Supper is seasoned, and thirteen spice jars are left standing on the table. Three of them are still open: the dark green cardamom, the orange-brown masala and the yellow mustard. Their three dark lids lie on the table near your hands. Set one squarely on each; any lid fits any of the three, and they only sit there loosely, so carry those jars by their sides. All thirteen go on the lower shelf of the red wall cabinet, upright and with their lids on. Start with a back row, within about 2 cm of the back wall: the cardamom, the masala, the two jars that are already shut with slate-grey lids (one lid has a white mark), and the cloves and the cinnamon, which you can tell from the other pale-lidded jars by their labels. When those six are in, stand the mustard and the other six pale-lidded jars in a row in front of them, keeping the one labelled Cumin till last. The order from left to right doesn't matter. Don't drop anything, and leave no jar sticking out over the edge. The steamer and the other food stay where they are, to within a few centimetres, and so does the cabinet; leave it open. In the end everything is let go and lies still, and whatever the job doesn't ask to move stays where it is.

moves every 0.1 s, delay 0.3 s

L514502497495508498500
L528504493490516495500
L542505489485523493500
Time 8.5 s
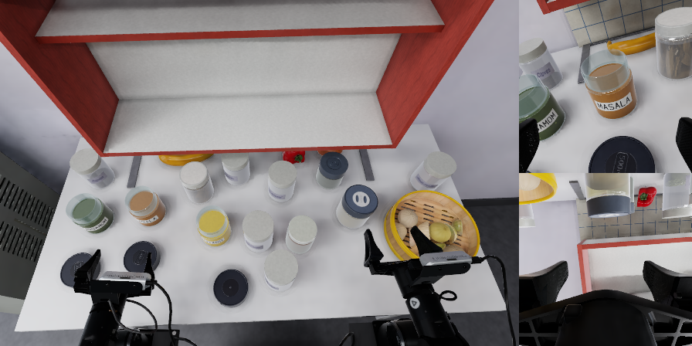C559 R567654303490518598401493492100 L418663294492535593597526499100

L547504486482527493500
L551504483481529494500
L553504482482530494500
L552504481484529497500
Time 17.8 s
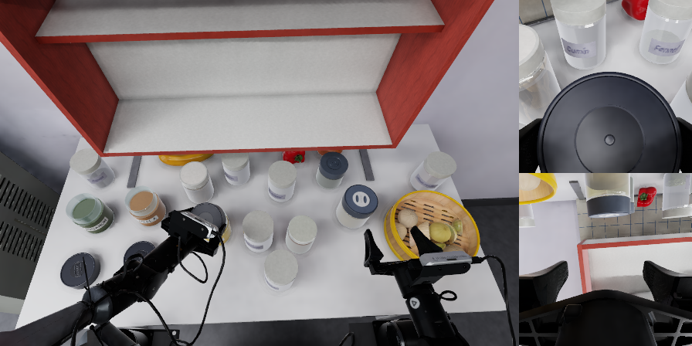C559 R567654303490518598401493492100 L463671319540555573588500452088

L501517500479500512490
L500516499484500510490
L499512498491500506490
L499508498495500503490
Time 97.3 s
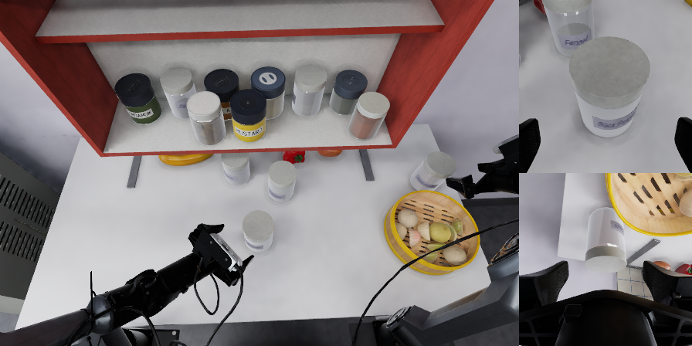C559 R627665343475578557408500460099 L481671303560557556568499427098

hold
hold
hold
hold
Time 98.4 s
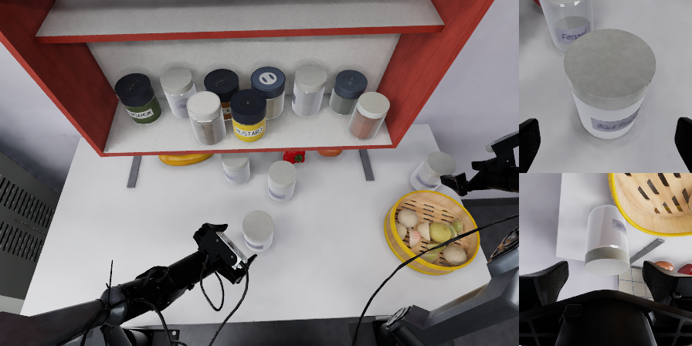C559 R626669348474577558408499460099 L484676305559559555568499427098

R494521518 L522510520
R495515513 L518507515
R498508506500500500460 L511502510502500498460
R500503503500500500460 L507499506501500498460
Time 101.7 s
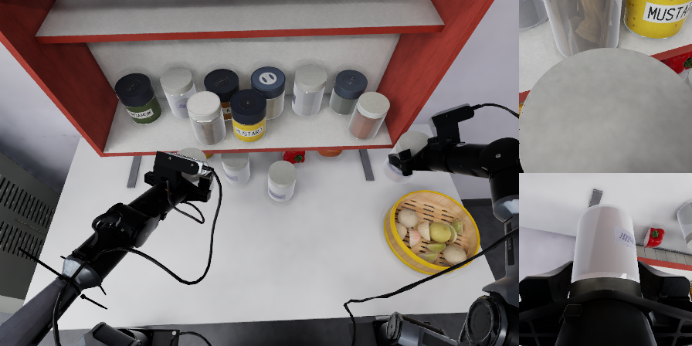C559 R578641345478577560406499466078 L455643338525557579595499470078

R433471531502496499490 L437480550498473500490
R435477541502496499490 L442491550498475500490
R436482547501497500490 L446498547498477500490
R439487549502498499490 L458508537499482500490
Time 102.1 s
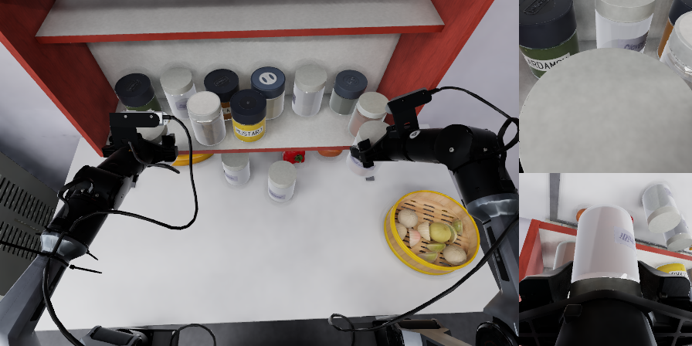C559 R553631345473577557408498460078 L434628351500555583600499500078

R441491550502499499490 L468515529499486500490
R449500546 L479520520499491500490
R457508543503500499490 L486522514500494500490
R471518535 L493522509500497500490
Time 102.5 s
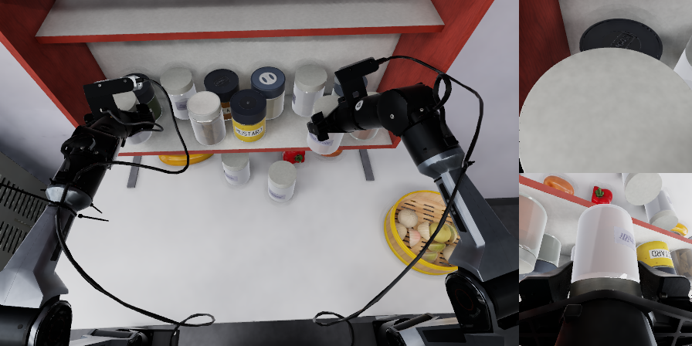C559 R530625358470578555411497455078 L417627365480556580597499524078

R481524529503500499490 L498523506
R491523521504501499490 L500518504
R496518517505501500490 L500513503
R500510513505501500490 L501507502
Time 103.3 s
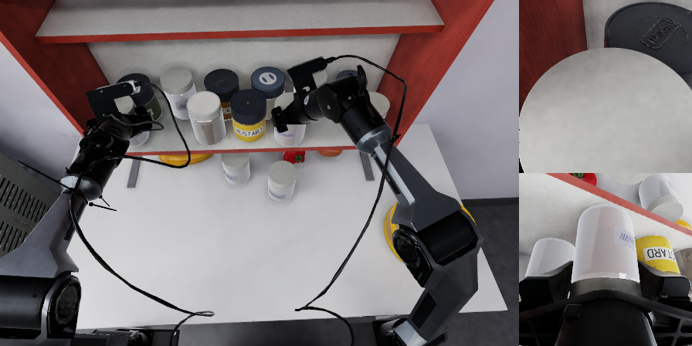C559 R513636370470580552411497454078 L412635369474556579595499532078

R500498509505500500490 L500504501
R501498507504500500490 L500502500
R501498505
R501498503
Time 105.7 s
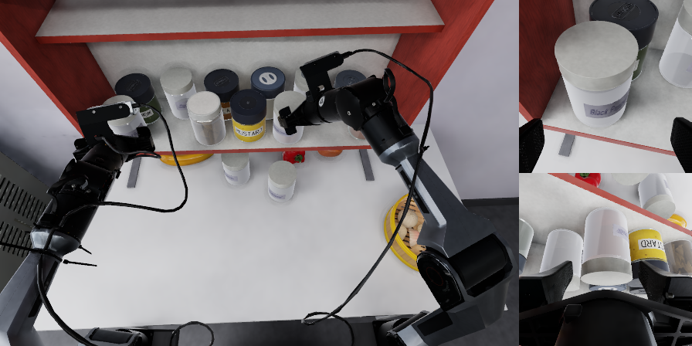C559 R518627363469576557411499454087 L420627349482556581598499522092

R502533472505499508500 L534525459502522500500
R502536472506500508512 L522516475501514500500
R501539472506500508512 L513509488501507500500
R500543471507501508507 L507505497
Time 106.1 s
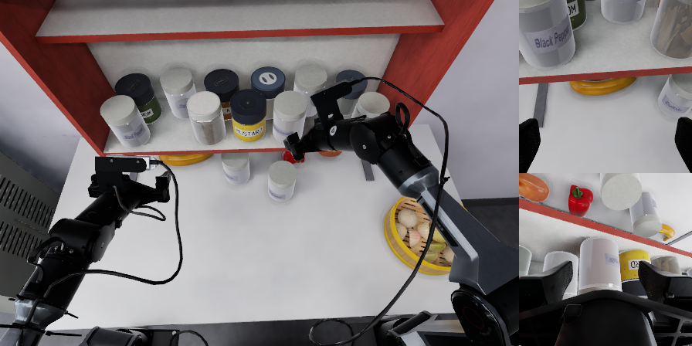C559 R521636351463574557413495451087 L434636328508557581600500491098

R500546470507502508500 L504504499
R500549469508504507500 L502505500
R500551469508505506500 L502505499
R499550473509506503500 L502504500
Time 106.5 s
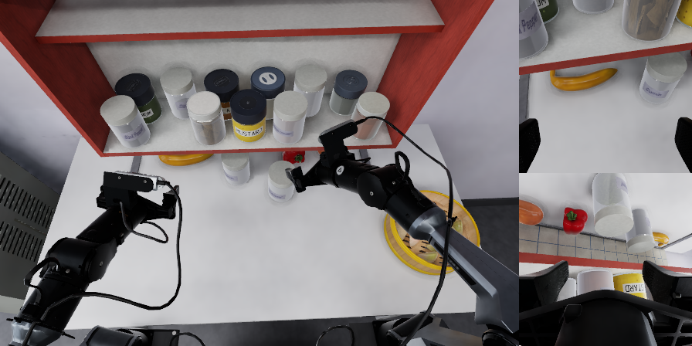C559 R523648342459568560413491451098 L438638324515556581598500482098

R499549476509507501500 L501503500
R499543487508507498500
R498540495506506495500
R493528510505504495500
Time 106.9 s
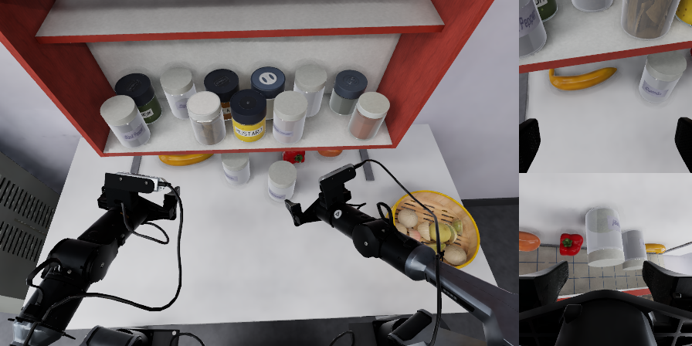C559 R523668330458560568412490453098 L438639324515556581598500482098

R490520521504503497500
R492511518502502498500
R494504511
R498501504
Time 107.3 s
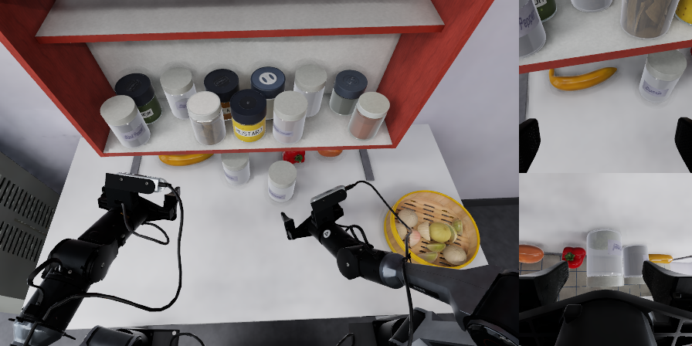C559 R521680329464558573410498457098 L438639324515556581598500482098

R500501502
R500502501
R500502501
hold
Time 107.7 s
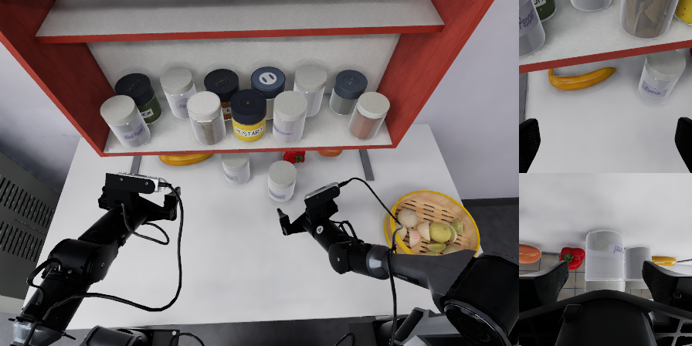C559 R520681332465557574409499458098 L438639324515556581598500481098

hold
hold
hold
hold
hold
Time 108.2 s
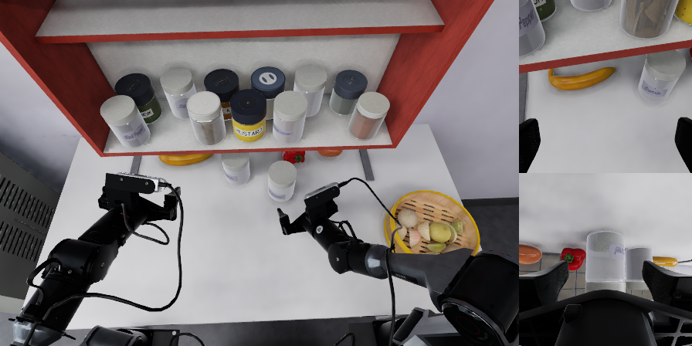C559 R520682332465557575409500458098 L438639324515556581598500481098

R494501514
R488501528
R483502540
R481504543
R483506538
R485506532
R490505523
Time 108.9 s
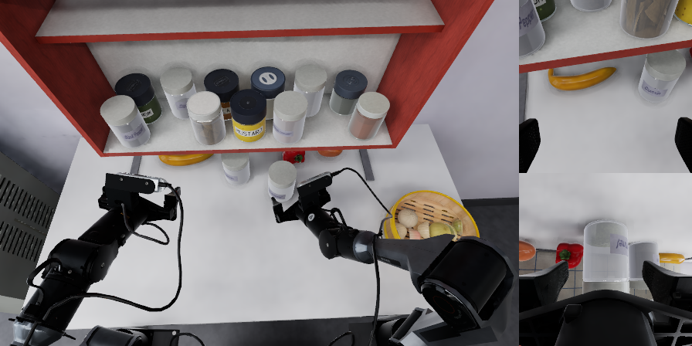C559 R516681340466556576409499459098 L438639324515556581598500481098

R492504517
R496504508499499499460
R498503503499498498460
R500503500499499498460
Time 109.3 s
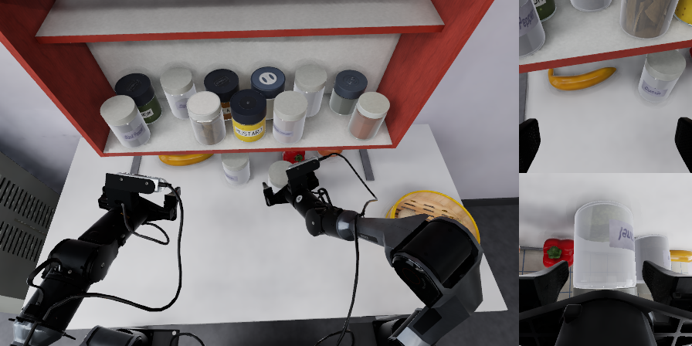C559 R510683352466556576408498460098 L438639324515556581598500481098

R501502499499499499460
R501502498499498499460
R501502498499498499460
R501495498
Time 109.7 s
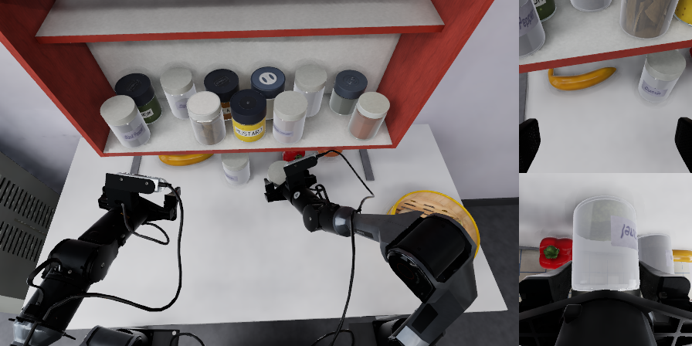C559 R509683354466556575408498460077 L438639324515556581598500481098

R501488497
R503480492500498499490
R504473488501498500490
R503475492
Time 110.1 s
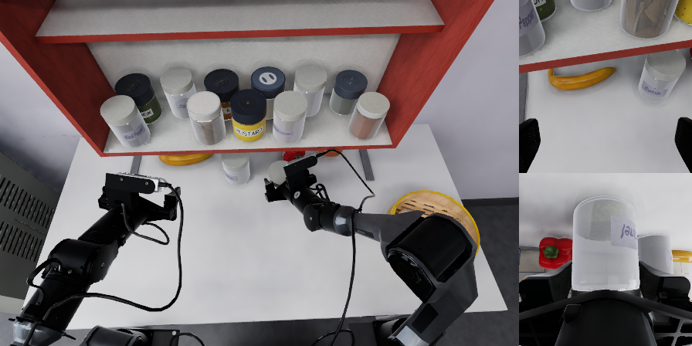C559 R509683354465556575409498459077 L438639324515556581598500481098

R501478499504500501490
R500482503504500502490
R500484503504500502490
R499484504504500502490
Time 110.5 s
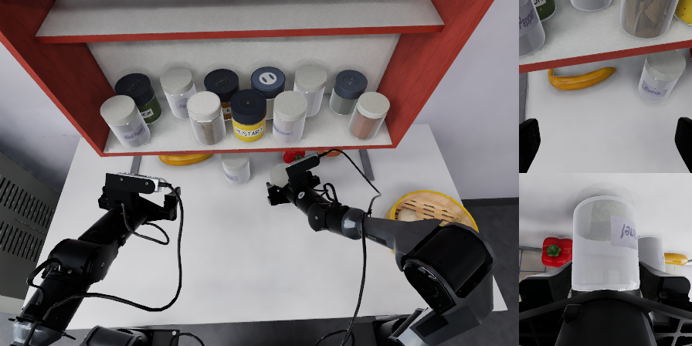C559 R510680350465560572410499457077 L438639324515556581598500481098

R499484505505501502490
R500486504504501502490
R500490504503501502490
R500493503
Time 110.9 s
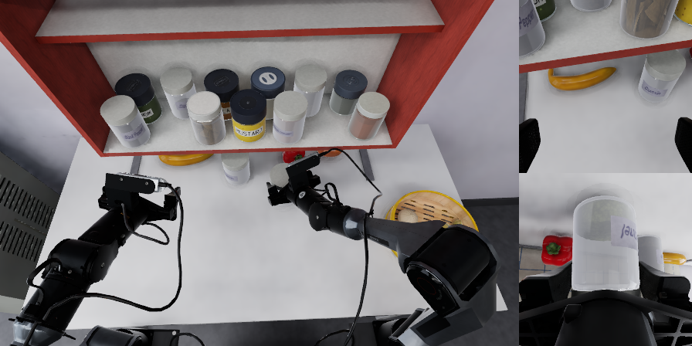C559 R510680350464560571410499456077 L438639324515556581598500481098

R500496502
R500498502
hold
hold
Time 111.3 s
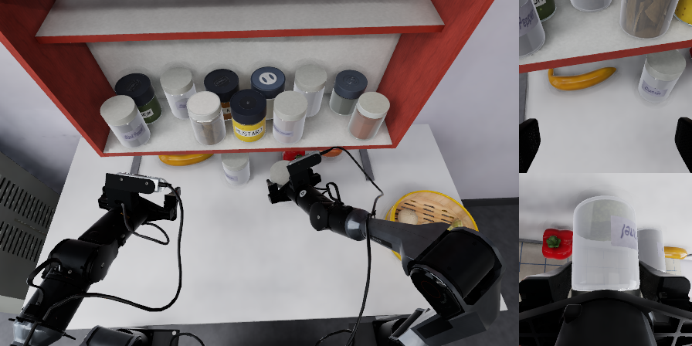C559 R510677350464558573410499456077 L438639324515556581598500481098

hold
R509485490500497500490
R517472480500494499490
R528453475500493499490
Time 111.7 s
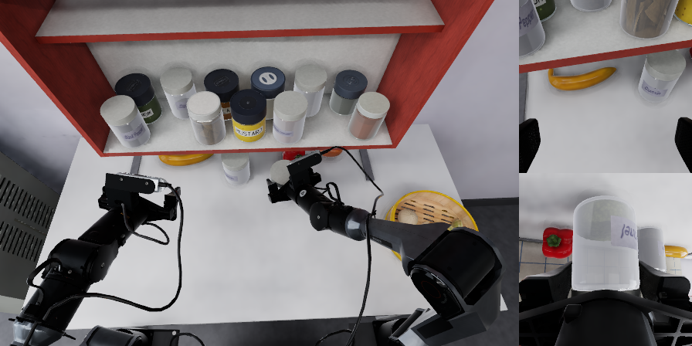C559 R510677351464557573410499456077 L438639324515556581598500481098

R533444474499494499490
R536437481498499499490
R536434487497503498490
R536435500497510498490
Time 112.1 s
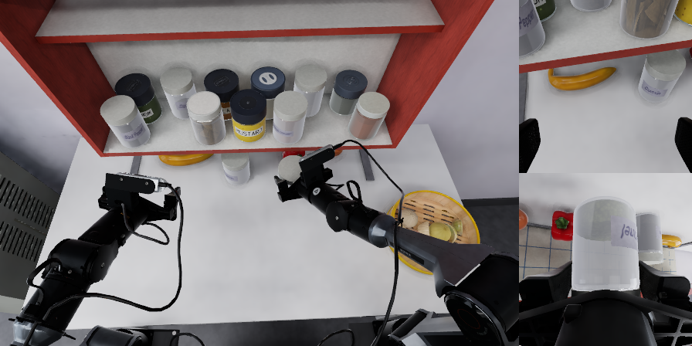C559 R515667348460555573412499453077 L438639324515556581598500481098

R536437509497515498490
R534448524497518499490
R532457535497520500490
R526473546498521500490
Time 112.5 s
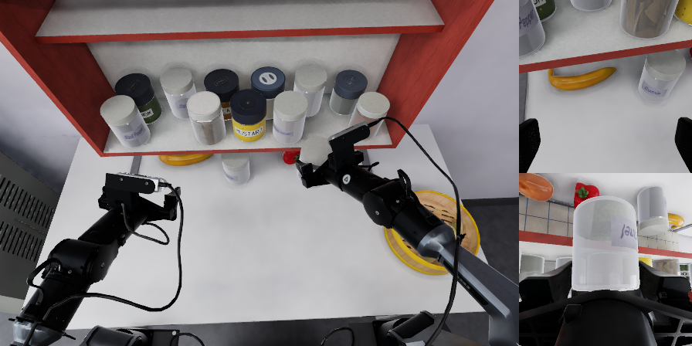C559 R528640345463555575410499456077 L438639324515556581598500481098

R521488553497520500490
R513505550497517500490
R508516545497513499490
R503524534497509499490
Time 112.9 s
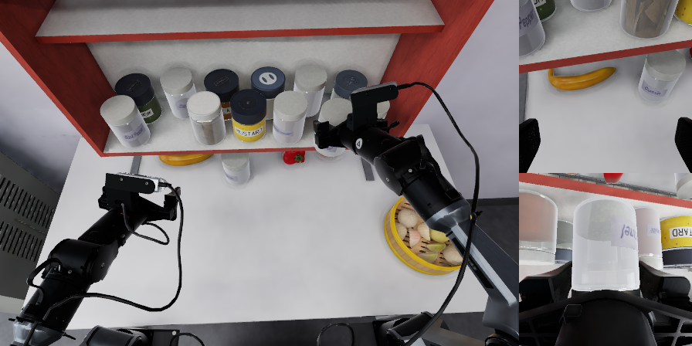C559 R537624358479554582403498476077 L438639324515556581598500481098

R501528526497506499490
R501528515498504499490
R500525509
R499517504
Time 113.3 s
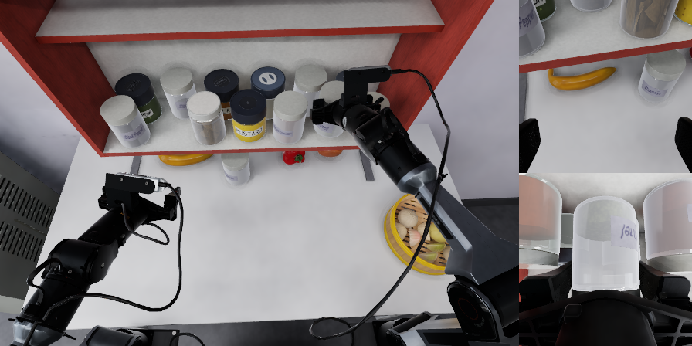C559 R539628372491556583401498490077 L438639324515556581598500481098

R499512502
R499508501
R499506500
R499507500
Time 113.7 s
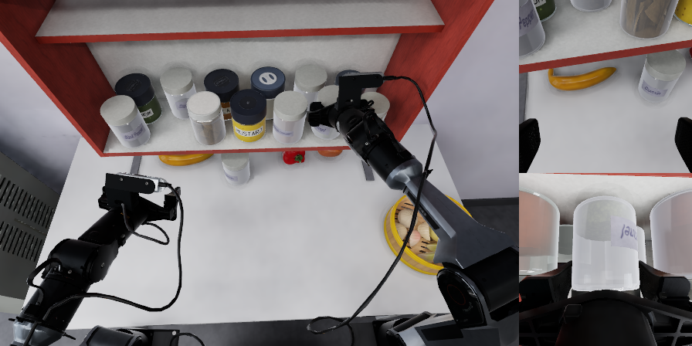C559 R539633375493556583400498493077 L438639324515556581598500481098

R499507500
R499506500
R500505499
R500503499
hold
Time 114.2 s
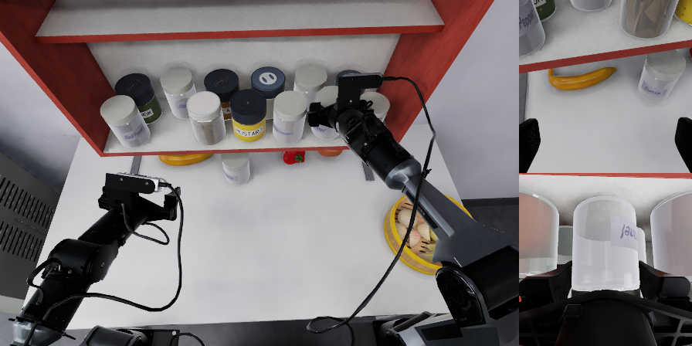C559 R539634375493556583400498493077 L438639324515556581598500481098

hold
hold
R501500500500500500514 L509511504502503499500
R501500500500500500510 L517522508506506498500
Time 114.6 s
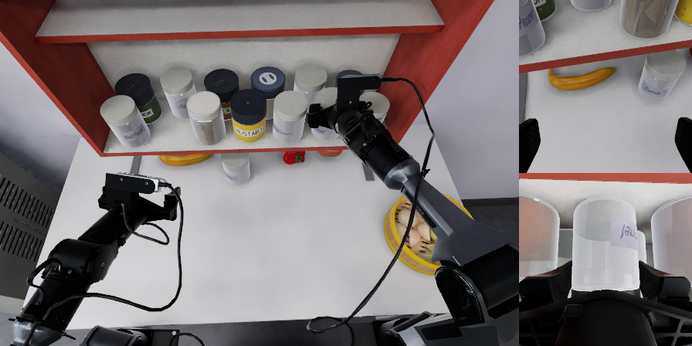C559 R539635375494556582400499493077 L438639324515556581598500481098

R501493489500500500508 L524531512509508497500
R501488478 L528536514511509496500
R503486467 L529534515511508496500
R504490461496500499500 L529531514512508495500
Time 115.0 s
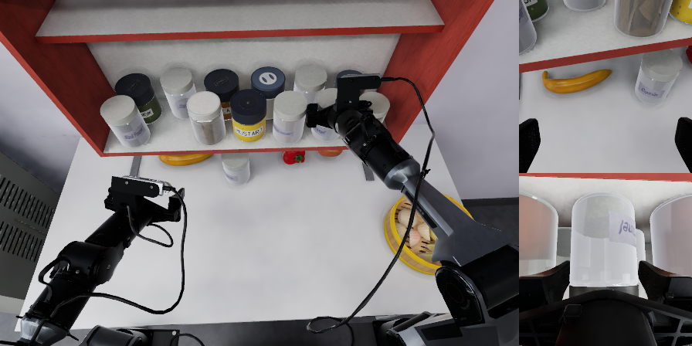C559 R539634375493555583400498493087 L441644325519553583598500478098

R509497450495496498500 L529530515511508496500
R513502440494492498500 L528528514511507495500
R518510431495489498512 L530528515511507495500
R522517427495488498512 L530528516511507495500
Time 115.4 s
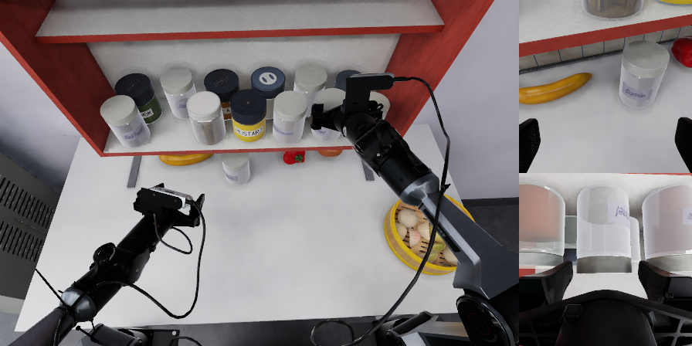C559 R539625366492553585400498492087 L449658330527544585595500470098

R522521435497489499507 L531527521511507495500
R517521445498491499500 L532526525510506495500
R509516468499494500500 L532520532508505495500
R503512485498497500500 L531513537507504496500
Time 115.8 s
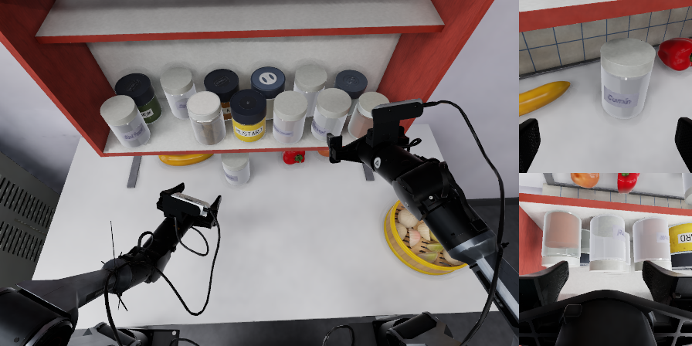C559 R546625343483554582402499480098 L458669336535535587593500463098

R500509496 L522504526504502497500
R500509498 L514500513502502498500
R500509499 L508497504
R500509499 L506497501
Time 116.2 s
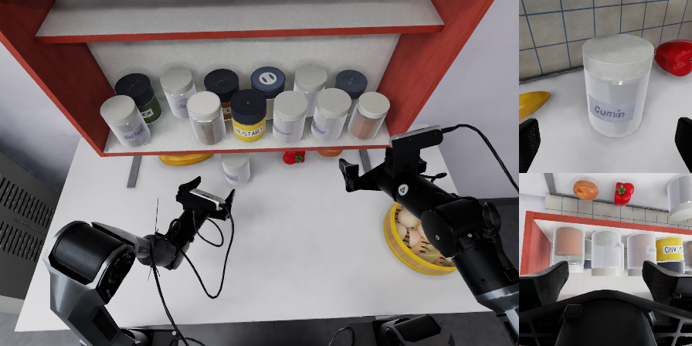C559 R550627333478554581403500474098 L466678346538527588592500460098

R500507499 L505497501
R500505499 L505497501
R500504500 L504498501
R500503500 L503499500
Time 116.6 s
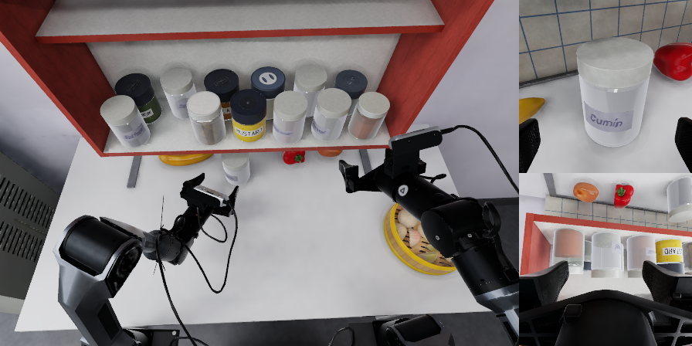C559 R550628333478554581404500474098 L467678348539526588591500459098

L502500499
hold
hold
hold
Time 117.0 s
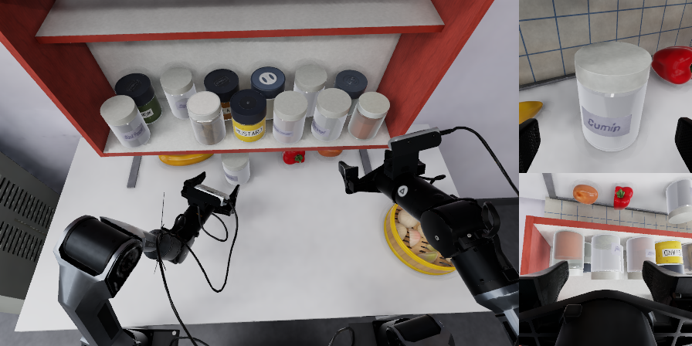C559 R550629333477555580404499474098 L468677348540525588591500459098

hold
L507503513
L514506526
L519510537
L521512541500500500500
L519512537
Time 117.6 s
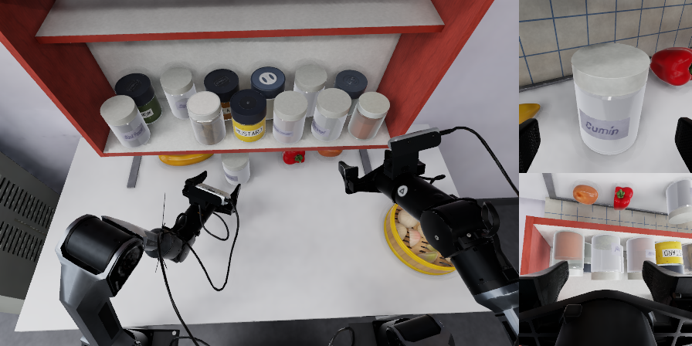C559 R550629333478555580404499474098 L469677351540525588591500458098

L516511533
L512509524
L509507517
L504505509499500501460
